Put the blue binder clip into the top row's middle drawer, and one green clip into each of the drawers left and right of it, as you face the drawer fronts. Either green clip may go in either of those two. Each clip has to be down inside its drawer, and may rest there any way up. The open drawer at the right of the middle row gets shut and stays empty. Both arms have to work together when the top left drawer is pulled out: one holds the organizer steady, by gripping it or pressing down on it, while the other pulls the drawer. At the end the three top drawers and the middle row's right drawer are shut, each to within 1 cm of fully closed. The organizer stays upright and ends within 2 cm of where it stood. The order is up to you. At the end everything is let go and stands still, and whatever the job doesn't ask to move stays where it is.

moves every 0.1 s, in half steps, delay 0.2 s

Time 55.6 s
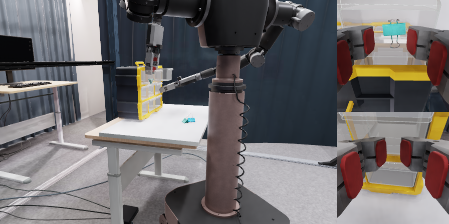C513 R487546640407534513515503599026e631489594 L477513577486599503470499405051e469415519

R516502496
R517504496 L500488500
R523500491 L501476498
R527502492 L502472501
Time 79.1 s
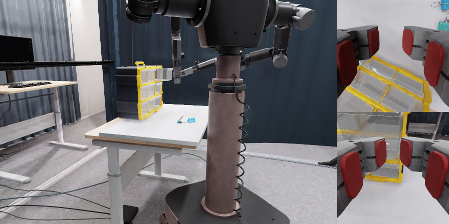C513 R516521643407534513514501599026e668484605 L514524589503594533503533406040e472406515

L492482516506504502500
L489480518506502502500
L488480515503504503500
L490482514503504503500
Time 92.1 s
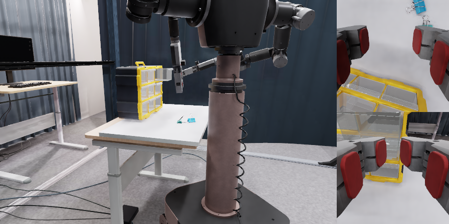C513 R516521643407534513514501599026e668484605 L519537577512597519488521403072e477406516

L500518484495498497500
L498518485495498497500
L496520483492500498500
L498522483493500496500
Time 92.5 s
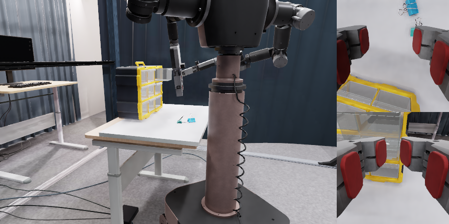C513 R516521643407534513514501599026e668484605 L519542573513598515489516402072e475409518

L498522483495498497500
L496522483494498498500
L497520481493500496500
L497522479493500496500
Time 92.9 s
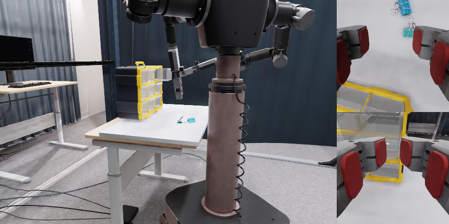C513 R516521643407534513514501599026e668484605 L518547569515598510490512401072e473412519

L498518485494498498500
L497518487494498498500
L497518487495498497500
L497518487495498497500
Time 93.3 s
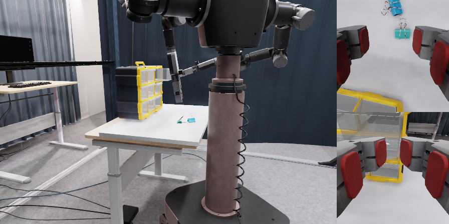C513 R516521643407534513514501599026e668484605 L517551565517598505491507401072e471416521

L499516489495500497500
L499514489
L498514491496498499500
L498512493
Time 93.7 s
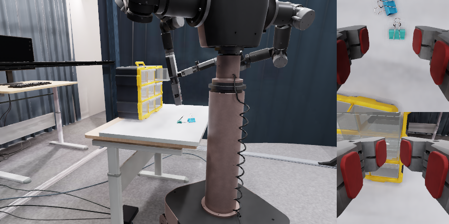C513 R516521643407534513514501599026e668484605 L517554563519598502491504400072e469419522

L500510492496500499500
L499506496
L501508498
L501510498
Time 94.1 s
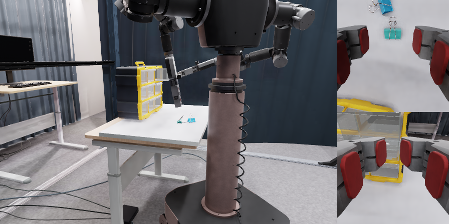C513 R516521643407534513514501599026e668484605 L516556562520598500492501400072e468421522

L501508498
L502508499
L502508499
L501506498
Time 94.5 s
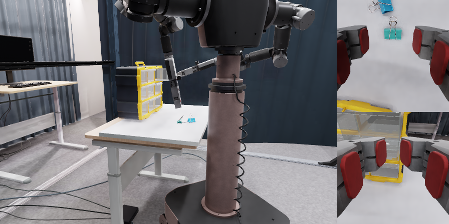C513 R516521643407534513514501599026e668484605 L517558562520598500492501400072e469422523

L501506498
L501506498
L501504498
L500504500
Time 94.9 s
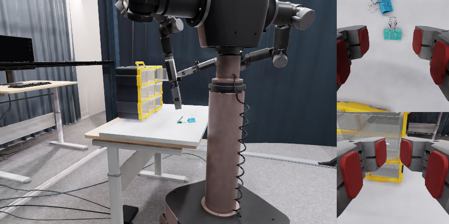C513 R516521643407534513514501599026e668484605 L517559561520598500492501400072e469423523

L500506500
L502506499
L501504498499500498500
L500504500
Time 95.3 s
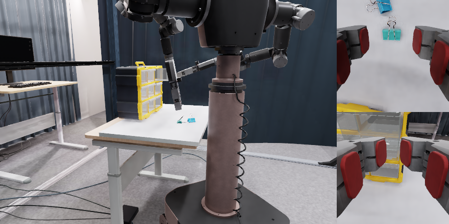C513 R516521643407534513514501599026e668484605 L517560561520598500492501400072e469424523

L502504501
L501504498
L501506498
L500504500
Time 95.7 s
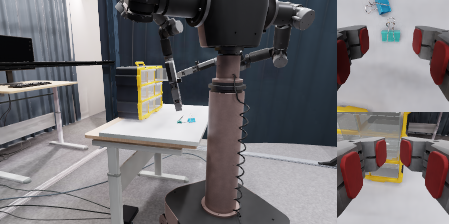C513 R516521643407534513514501599026e668484605 L517561561521598499492501400072e469425523

hold
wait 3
L502512501500500500489
L504524501499500502489
L504528499
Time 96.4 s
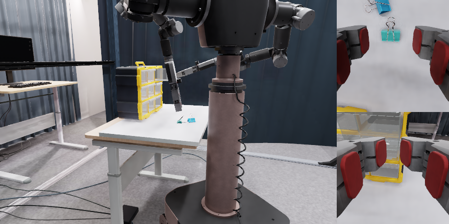C513 R516521643407534513514501599026e668484605 L517563560521598499492500400062e469426524

L504528499
L504526499
L504522499500502500500
L502520499
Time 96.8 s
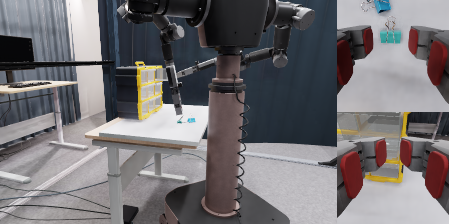C513 R516521643407534513514501599026e668484605 L518568561520598499492500400061e471429525

L502518501
L502518501
L502512501
L502510499
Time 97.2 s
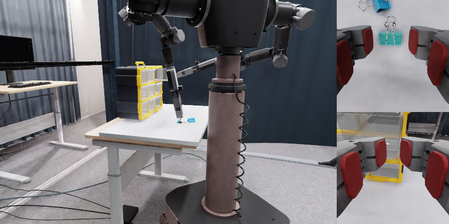C513 R516521643407534513514501599026e668484605 L519573561520598499491500400060e472432526

L502512499
L502512499
L502510501
L502510501
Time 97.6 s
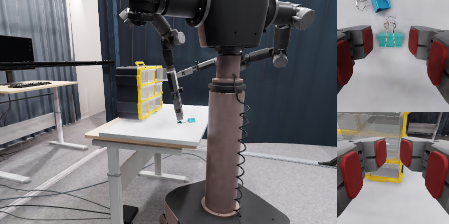C513 R516521643407534513514501599026e668484605 L519575560520598498491500400060e473434526

L500508500
L500506500
L502504501
L502504499
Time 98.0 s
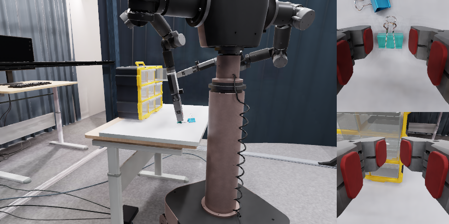C513 R516521643407534513514501599026e668484605 L519577561520598498491500400060e474436526

L501506498
L500506500
L500504500
L502504501
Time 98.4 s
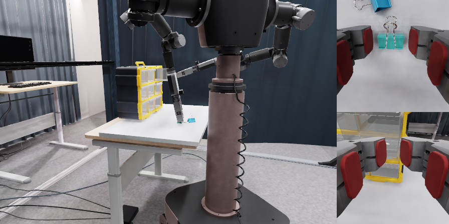C513 R516521643407534513514501599026e668484605 L520578561520598499491500400060e474437526

L502506501
L500504500
L500504500
L501504498
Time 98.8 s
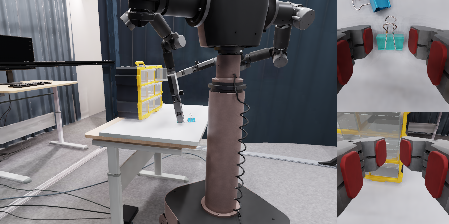C513 R516521643407534513514501599026e668484605 L520579560520598498491500400060e474437527

L501504498
L502504501
L502504501500502500479
L500504500500502500479
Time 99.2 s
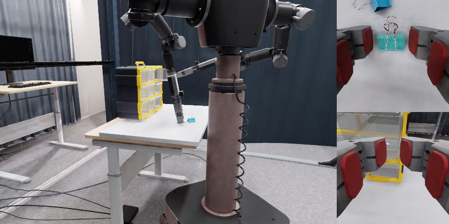C513 R516521643407534513514501599026e668484605 L520579560520598498491500400060e475438527

L500504500
hold
hold
hold
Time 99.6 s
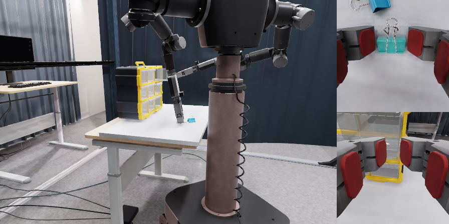C513 R516521643407534513514501599026e668484605 L520580560520598498491500400040e475439527

hold
hold
hold
hold
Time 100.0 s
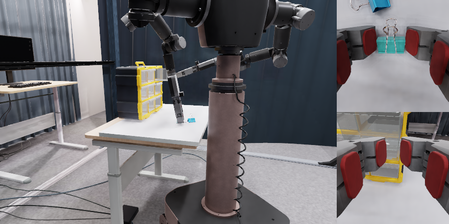C513 R516521643407534513514501599026e668484605 L520580561520598498490500400038e475438527

hold
L500494500
L500488500
L499486502
L499486502
L502492501
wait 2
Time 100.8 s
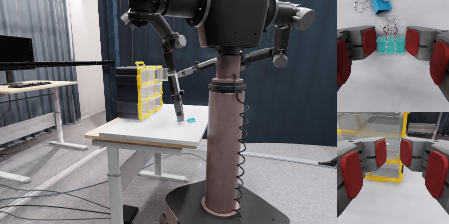C513 R516521643407534513514501599026e668484605 L520578561520598499490501400038e474437527

hold
L498488501
L498476501
L499472502
L499472502
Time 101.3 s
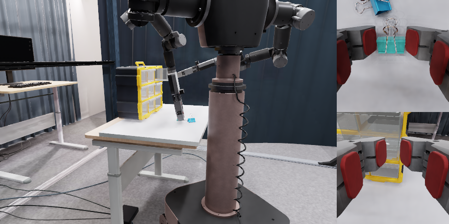C513 R516521643407534513514501599026e668484605 L520575561520598499490501400038e474435526

L498472501
L497472503
L497472503
L499476502
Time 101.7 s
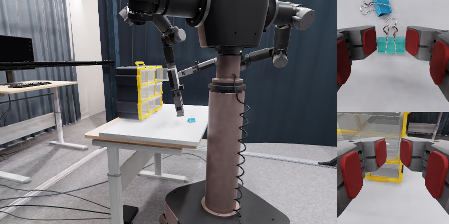C513 R516521643407534513514501599026e668484605 L520569561520598499490501400038e473431525

L500478506
L502476509504500501500
L501474511
L499472510504500501500
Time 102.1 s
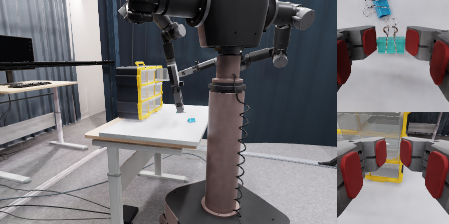C513 R516521643407534513514501599026e668484605 L520564562520598500490502400038e472427525

L501474511506500502500
L502474509
L502480509501500502500
L502482509503500503500
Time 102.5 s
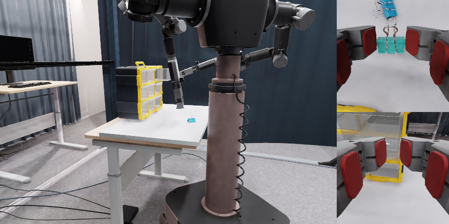C513 R516521643407534513514501599026e668484605 L520558564519598502490504401038e472422523

L503478513506502502500
L503476513506502502500
L502476515505500503500
L502476515507500504500
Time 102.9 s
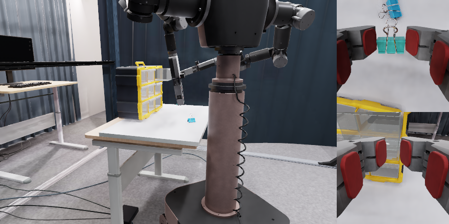C513 R516521643407534513514501599026e668484605 L520554567517598505490507401038e474419522

L504476516508502502500
L502476515505502503500
L503480513
L501482513506500502500
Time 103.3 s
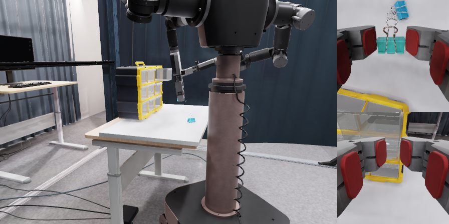C513 R516521643407534513514501599026e668484605 L521549569515598510489511401038e475414521

L498480516506500502500
L495478517505502503500
L497476518506502502500
L496478515506502502500
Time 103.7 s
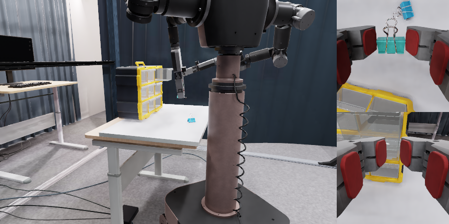C513 R516521643407534513514501599026e668484605 L521544573513598513489515402038e476412519

L498478516505500503500
L496478515505500503500
L498482514
L496482515504500501500
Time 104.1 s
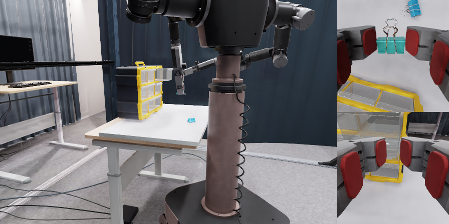C513 R516521643407534513514501599026e668484605 L520539577512598517487519403038e477409518

L494480517506500502500
L492478516505502503500
L492480516505502503500
L492480516506500502500
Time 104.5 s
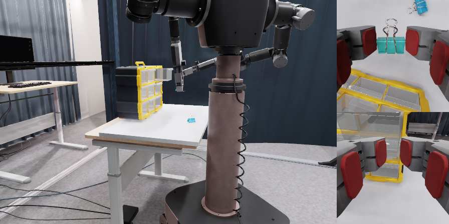C513 R516521643407534513514501599026e668484605 L519536579510597520486522403038e477407517

L491480518506500502500
L491480518505500503500
L492482514
L492484514504500501500
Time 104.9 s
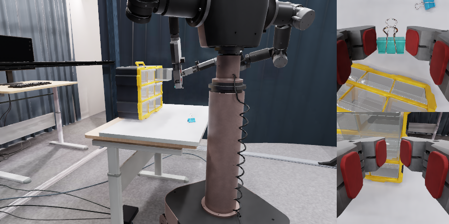C513 R516521643407534513514501599026e668484605 L517531583509597524486526404038e477405515

L492482516506502502500
L489480518
L489482518504500501500
L491482518506500502500
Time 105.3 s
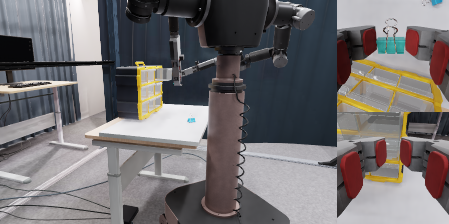C513 R516521643407534513514501599026e668484605 L515527587507596527484528405038e477403514

L490482516505500503500
L489480518505500503500
L490484514
L490484514504502501500
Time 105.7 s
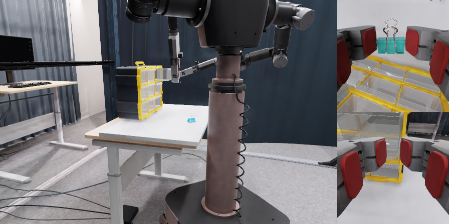C513 R516521643407534513514501599026e668484605 L513523591506595531484531406038e477402513

L491482518
L489482518503500503500
L491482518506500502500
L490480516506500502500
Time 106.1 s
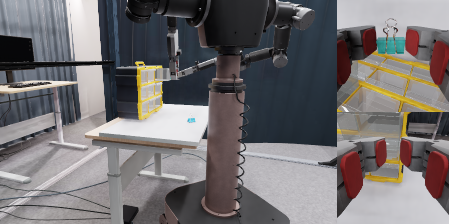C513 R516521643407534513514501599026e668484605 L511519595505594534483534407038e476401513

L488480515505500503500
L487482517
L490484516504500501500
L492484516506500502500
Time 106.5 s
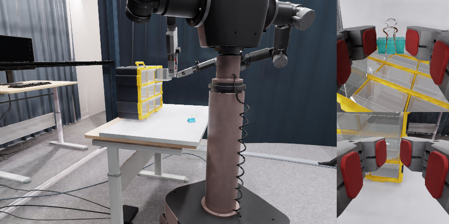C513 R516521643407534513514501599026e668484605 L508515598503593537482537409038e476400512

L490484516
L491482518504502501500
L491480520506502502500
L489482518505500503500
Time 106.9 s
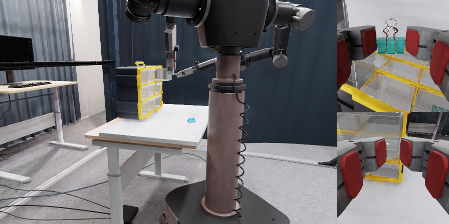C513 R516521643407534513514501599026e668484605 L506511602503592540481540410038e476400511

L489482518
L489482518504500501500
L494484517504500501500
L492486516503502503500
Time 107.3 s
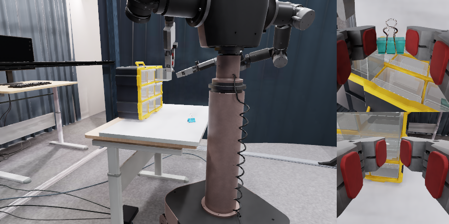C513 R516521643407534513514501599026e668484605 L504508606501590543480543412038e476400511

L493486521506502502500
L492486523
L493486521503500503500
L493486521
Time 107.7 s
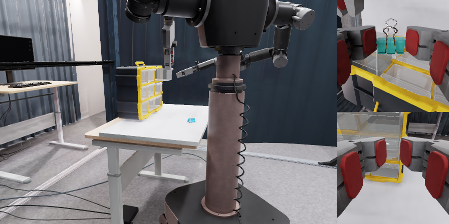C513 R516521643407534513514501599026e668484605 L502504610501589546479545413038e476400511

L493484521504500501500
L494486521506500502500
L493488519
L494490521502500501500
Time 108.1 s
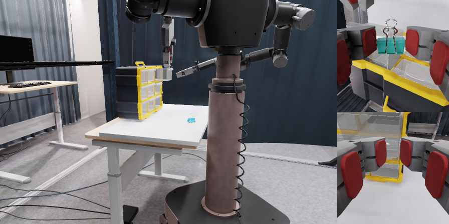C513 R516521643407534513514501599026e668484605 L500502615499587548478547415038e476401512

L496490524504500501500
L496490524
L495490526504502501500
L498492524
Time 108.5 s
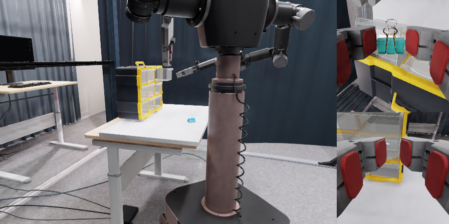C513 R516521643407534513514501599026e668484605 L499499620498586551477549416038e477403514

L496490524501500502500
L497490526503500503500
L499494520
L499494520502500501500
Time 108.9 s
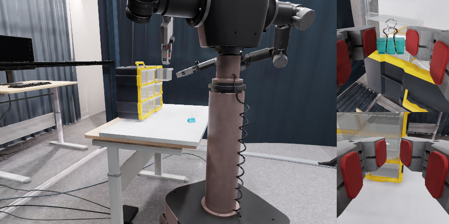C513 R516521643407534513514501599026e668484605 L498497625498585553476551417038e479406516

L498494524
L497494526504500501500
L502496525
L499496520
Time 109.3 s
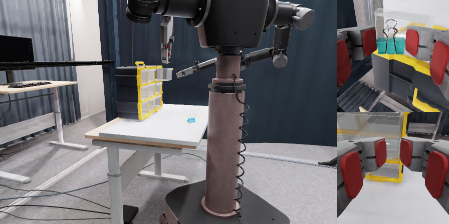C513 R516521643407534513514501599026e668484605 L497495631497584555476552418038e482410519

L501498519502500501500
L501498519
L500496516
L500498515
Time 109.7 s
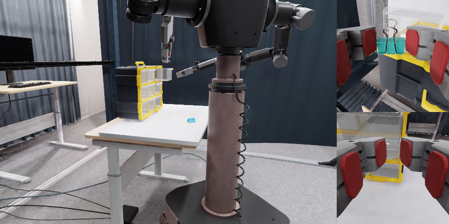C513 R516521643407534513514501599026e668484605 L497494635496583556475553419038e486416521

L503500513502500501500e515520506
L502500507e506508502
L500502506e506508502
L497502510
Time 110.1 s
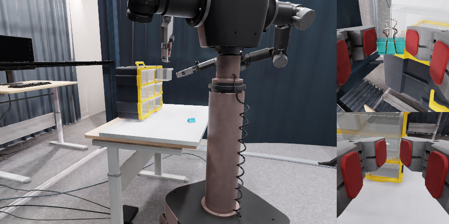C513 R516521643407534513514501599026e668484605 L497493638496582557475554420038e491422523

L499504510
L499502510
L498502508498500501500
L498502508
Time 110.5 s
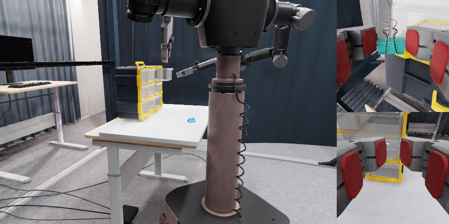C513 R516521643407534513514501599026e668484605 L496494639496582558475555420038e492424523

L500500508
L498502506
L497504503
L499504504
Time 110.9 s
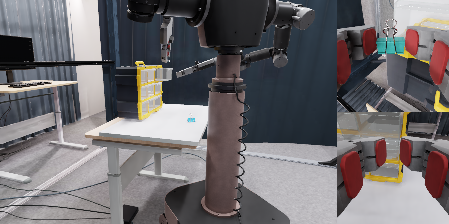C513 R516521643407534513514501599026e668484605 L496494640496581558475556421038e492424523

L499504504
L497504503
L499504504
L499504504
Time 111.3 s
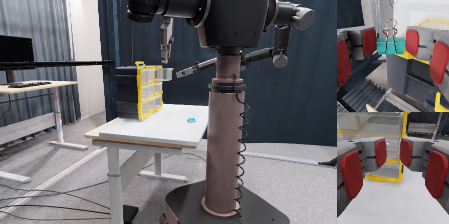C513 R516521643407534513514501599026e668484605 L496495641496581558474556421038e492425524

L499506504
L499504504
L499504504
L499504504
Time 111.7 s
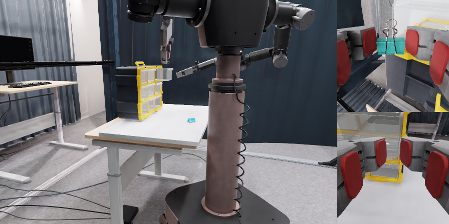C513 R516521643407534513514501599026e668484605 L496496641496581558475556421038e492425524

L499504502
hold
hold
hold
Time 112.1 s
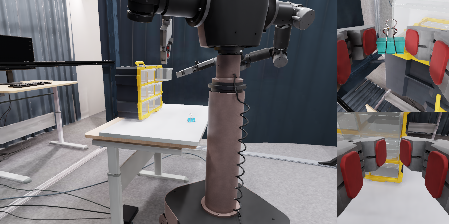C513 R516521643407534513514501599026e668484605 L496497641496581558475556421038e492426524

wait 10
L500512500498500499500
L502524501
L502528501498500501500
L502528499
L502528499496500501500
